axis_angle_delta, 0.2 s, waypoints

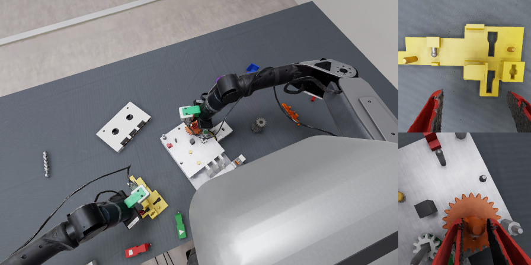R 457 -28 105, 14 46 -88, 98 -21 5, 19. L 271 263 70, 9 -24 -97, -95 -32 -1, 53. Camera 169 76 773, 34 -15 -93, -40 -91 0

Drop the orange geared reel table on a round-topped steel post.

right position: 0.0 0.0 -1.6; rotation: -0.83 0.53 -0.17 0.9; gripper: 0.0
left position: 0.0 0.1 0.0; rotation: 0.62 0.78 -0.08 0.4; gripper: 5.4
